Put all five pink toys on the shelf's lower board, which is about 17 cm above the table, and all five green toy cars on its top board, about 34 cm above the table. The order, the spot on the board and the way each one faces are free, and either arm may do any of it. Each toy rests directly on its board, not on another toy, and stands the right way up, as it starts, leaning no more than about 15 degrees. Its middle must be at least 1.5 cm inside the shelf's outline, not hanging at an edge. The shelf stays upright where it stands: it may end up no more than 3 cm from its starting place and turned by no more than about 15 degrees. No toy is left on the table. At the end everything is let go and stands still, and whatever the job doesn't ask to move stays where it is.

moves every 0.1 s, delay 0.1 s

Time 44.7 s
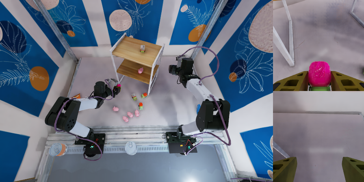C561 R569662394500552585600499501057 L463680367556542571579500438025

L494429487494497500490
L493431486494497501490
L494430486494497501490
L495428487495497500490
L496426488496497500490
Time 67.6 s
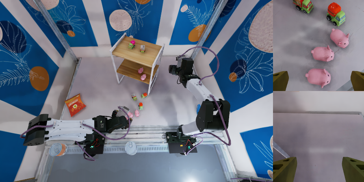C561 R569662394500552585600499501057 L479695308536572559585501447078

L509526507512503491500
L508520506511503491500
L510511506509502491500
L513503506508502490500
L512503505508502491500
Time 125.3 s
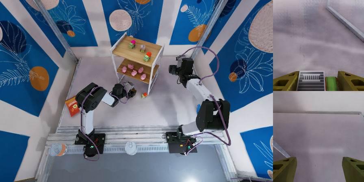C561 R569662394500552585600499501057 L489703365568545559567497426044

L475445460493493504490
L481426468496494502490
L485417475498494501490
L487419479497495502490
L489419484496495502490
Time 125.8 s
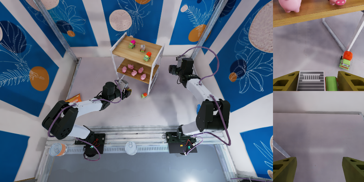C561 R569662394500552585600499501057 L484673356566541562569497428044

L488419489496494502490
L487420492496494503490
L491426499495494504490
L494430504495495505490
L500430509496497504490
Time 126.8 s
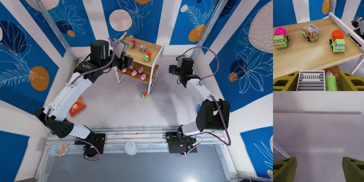C561 R569662394500552585600499501057 L492608372567536566570499429044

L522506545501503502490
L518501538505502499490
L507498518506500498490
L501492504507498497490
L498491498508498497490
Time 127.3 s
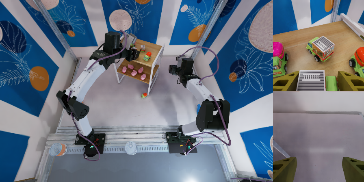C561 R569662394500552585600499501057 L499618387566540563570498428044

L496493495506498498490
L495494494504499499490
L496500495501499501490
L496500496
L496500496
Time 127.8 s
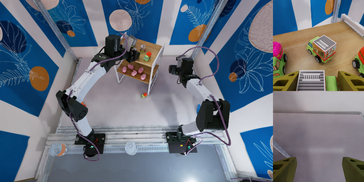C561 R569662394500552585600499501057 L500620387567537565570499428044

L496500495
L496499495
L496500495
L496499495
L497500495
L497500496
L497500497
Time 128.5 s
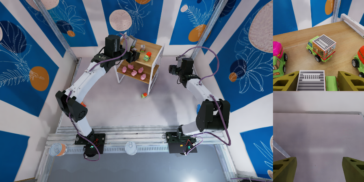C561 R569662394500552585600499501057 L499620387567537565570500428044

L497500498
L498499499
hold
hold
hold
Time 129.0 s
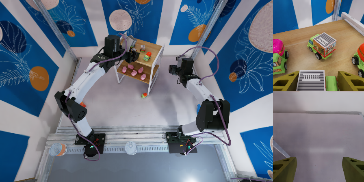C561 R569662394500552585600499501057 L498620386566538565570500429044

L500497500500500499523
L500494500500500499523
L500497500500500499517
L502494501502500498500
L499492494500502499500
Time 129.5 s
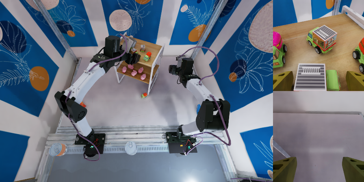C561 R569662394500552585600499501057 L498622385565542564571499429065

L495492486498505500500
L489485479499506499500
L485474475503506497500
L478471465505507496500
L476472457506509495500
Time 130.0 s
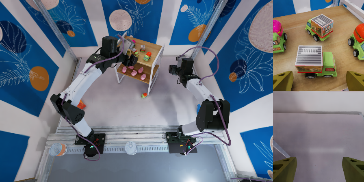C561 R569662394500552585600499501057 L492621378564546561570498428065

L483487450510513493495
L492499447513516492495
L508523454512519493491
L520532465513520493494
L528542476512519493500
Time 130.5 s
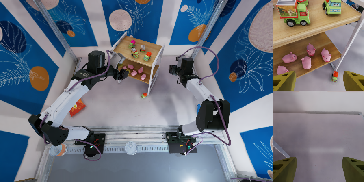C561 R569662394500552585600499501057 L484633357571546553560499420056

L531546481512518493500
L533549490511515493500
L534551497511513493500
L537552504511511493500
L538558508509509494500
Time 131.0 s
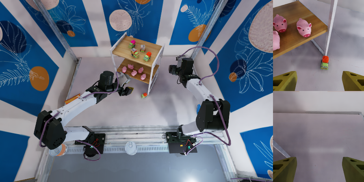C561 R569662394500552585600499501057 L491666349577550541548498412056

L539553511508507493500
L539544514508505493500
L533526517509503492500
L525514517508501493500
L517499515508500492500
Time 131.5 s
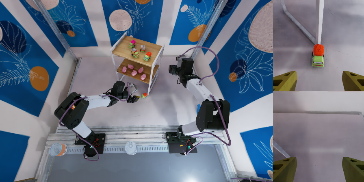C561 R569662394500552585600499501057 L501692350577553535543497410056

L513492512507500492500
L511489509506500493500
L510491507504501494500
L509493506503501494500
L510493505503501494500
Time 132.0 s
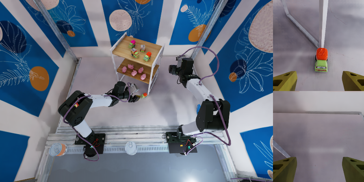C561 R569662394500552585600499501057 L502691352578550537543499410055

L509493505503501495500
L508491504503501495500
L506490503503501496500
L505492502502501497500
L504495501
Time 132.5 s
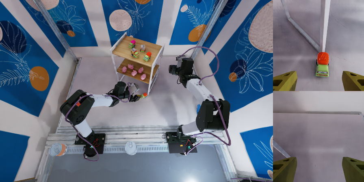C561 R569662394500552585600499501057 L503690353580547539544500410055

L503497500
L502498500
hold
hold
hold
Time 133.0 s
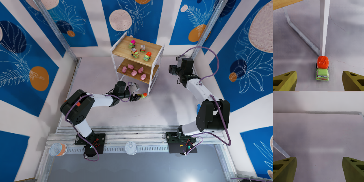C561 R569662394500552585600499501057 L504689353581545538543500410055

L499502499
L499502499
L499502499
L499502499
L499502499
L499502499
hold
L499502499
L499502499
L510507500502504499500
L521512501503508497500
L529521503504510497500
L532522505506511497500
L527518507507508497500
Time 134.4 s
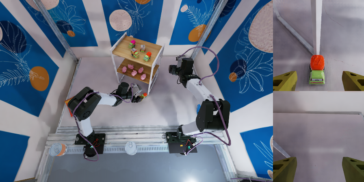C561 R569662394500552585600499501057 L512700353583547530535497406055

L523515508506506496500
L516510509505502497500
L512508511504500497500
L506503511504498498495
L501501511503496499495
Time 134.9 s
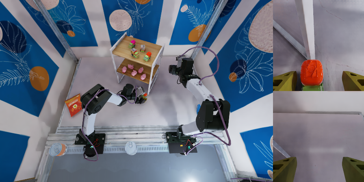C561 R569662394500552585600499501057 L516707355584547527532497405052

L499498509503496500493
L499497509503496500495
L499497508503496500493
L499496508503496499495
L500496508503497499494
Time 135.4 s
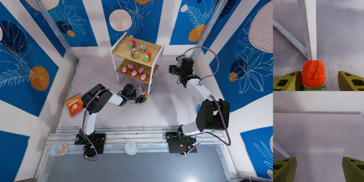C561 R569662394500552585600499501057 L516707355584547528533498406043

L500496507503497499500
L500496506502497499467
L500497505502498499469
L500498503501499500483
L500499502501500500483
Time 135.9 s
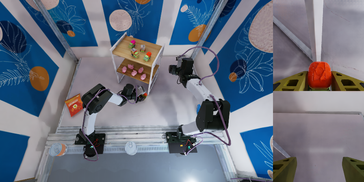C561 R569662394500552585600499501057 L516707357583546531535499407026

L500499501500500500483
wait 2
L487498495498498502490
L474495490495497504490
L461481485493492506490
L453464482492487507490
L451444483493483506490
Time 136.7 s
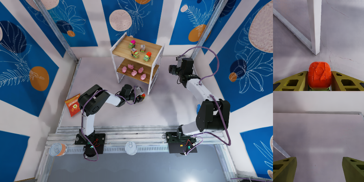C561 R569662394500552585600499501057 L509702353580550534540498408026

L452438481493481506490
L452430487494480505490
L452427494494478505490
L451430499494477506490
L452429503494476505490
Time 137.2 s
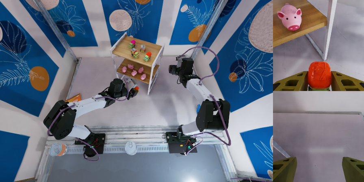C561 R569662394500552585600499501057 L497665352572546552559499419026

L450432504494475505490
L449435504494475505490
L451442511493473506490
L452448517492472506490
L452448525493470506490
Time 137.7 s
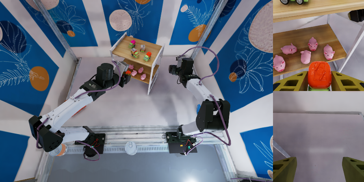C561 R569662394500552585600499501057 L484629358555542572580499440026

L453452533493468506490
L457463547493466505490
L460470557494465504490
L470494565493467504490
L479514567493470504490
